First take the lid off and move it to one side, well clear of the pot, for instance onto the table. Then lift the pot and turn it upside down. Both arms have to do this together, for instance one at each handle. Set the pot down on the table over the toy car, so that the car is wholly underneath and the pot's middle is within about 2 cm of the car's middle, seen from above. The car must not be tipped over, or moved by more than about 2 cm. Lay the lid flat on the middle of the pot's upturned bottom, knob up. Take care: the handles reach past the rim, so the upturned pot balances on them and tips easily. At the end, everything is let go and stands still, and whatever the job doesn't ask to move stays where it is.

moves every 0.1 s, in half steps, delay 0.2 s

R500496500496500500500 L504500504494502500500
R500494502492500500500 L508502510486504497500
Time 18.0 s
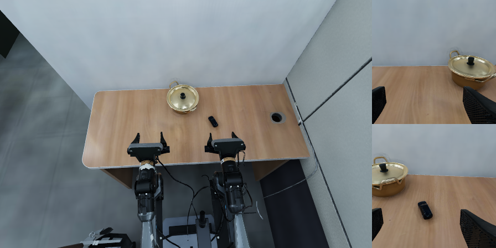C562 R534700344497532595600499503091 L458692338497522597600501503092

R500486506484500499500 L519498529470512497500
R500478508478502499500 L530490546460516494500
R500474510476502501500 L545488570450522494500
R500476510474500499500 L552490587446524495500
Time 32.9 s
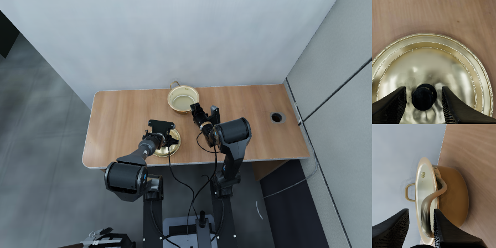C562 R503713386465533588517594471030 L467729348507591541599500485043

R502506502500500498484 L501436518500502502500
R502504500500500500490 L504410542500504506500
R502504500498500500490 L506404580497508514500
R502504500498500500490 L507412606495510522500
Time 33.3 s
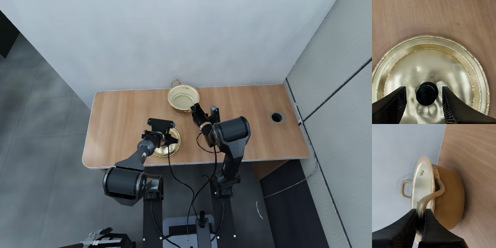C562 R503713386465533588518594472011 L467724348505592539599501485043

R500504496498504500490 L508430627495512530496
R500504492498506500490 L509446635496512534500
R499504486498514500490 L517458637500516542491
R499504480498518500490 L523466639502518548493
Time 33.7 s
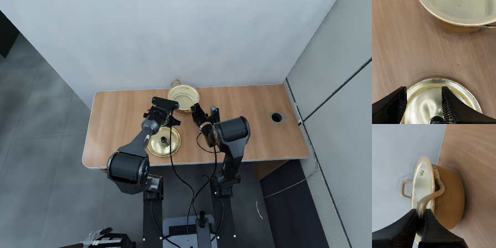C562 R503713386465533588517594472011 L469711367497593538597512479041

R497504474498524500490 L534474634505526558491
R499504470498526500490 L540480628507532564494
R501504472498526500490 L543488614509536570493
R503504474498526500490 L543492602508538572500
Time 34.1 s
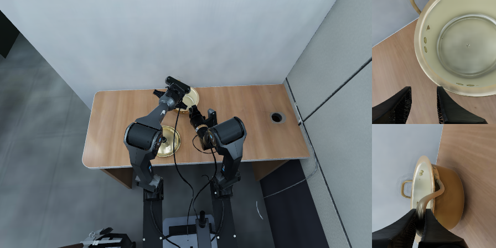C562 R501713384473533590515594470011 L474707390477589540586537466030

R505504478498522500490 L542494588508536574500
R505504484498518500490 L542494580508536574500
R506502492498510500490 L537494568509530569500
R506502498 L531492558509526563500
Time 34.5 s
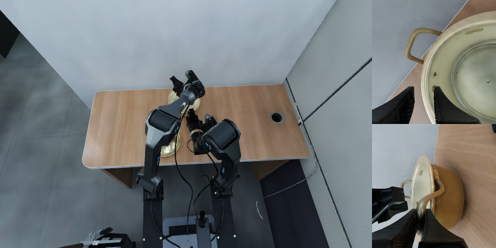C562 R500714380483533593511594469011 L482709405458576550560564452025

R504502500 L520488541508518546500
L513486529506512532500
L503482516505504518500
L500482508504500510500
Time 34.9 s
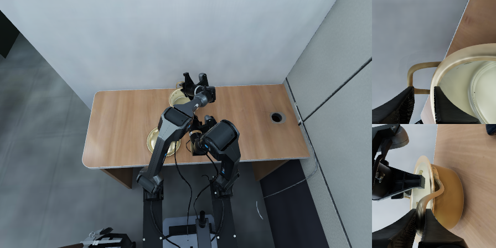C562 R500714379487533593510594468011 L489711415445557561524581446025

L496482502504498504500
L496484502
L496484502
L496484502
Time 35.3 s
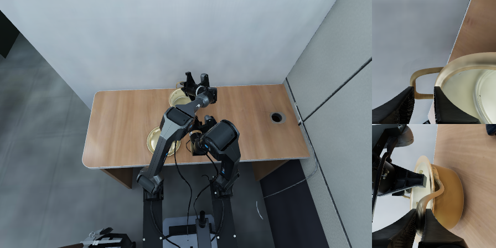C562 R500714379487533593511594468011 L489711417443553562519582446025

L496484500
L496484500
L496484502
L496484502
L496484500
L496484500
L496484502
L496484500
L496484500
L496484500
L496484500
L496484502
L496486502
L498488502
L500490502
L500490502
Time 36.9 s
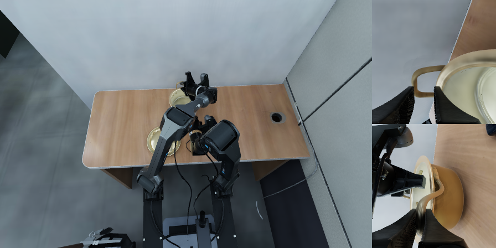C562 R500714379487533593510594468011 L489710417442553562518583447025

L500490502
L500490502
L500490500
L500492500
L500492500
L498492500
L498492502
L498492502
L498492500
L498492500
L498492500
L500492506504500500500
L502490510504502502500
L501492514506502502500
L501496518506502500500
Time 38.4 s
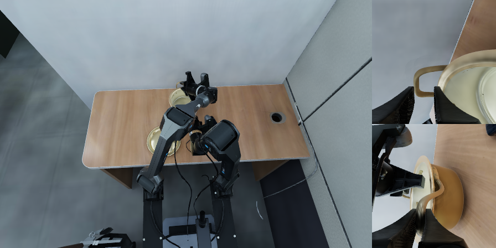C562 R500714380487533593510594468011 L489710417442552563518583447025

L497502522506502500500
L493508524
L491512524
L487516525
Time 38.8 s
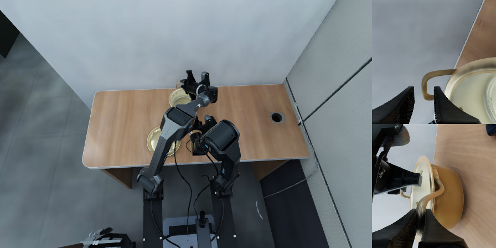C562 R500714380487533593510594468011 L489708419442549565516585450025

L487516523
L489516523
L493514520
L495512516
